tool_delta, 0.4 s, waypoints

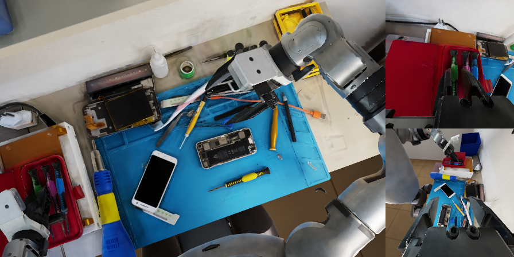R 45 613 147, -72 57 -41, -47 3 88, 59. L -289 764 10, -13 70 71, 93 -17 33, 19. Camera 867, 0 99 17, 100 0 0

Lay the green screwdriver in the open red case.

R500500500500500500501 L520503478500502501499
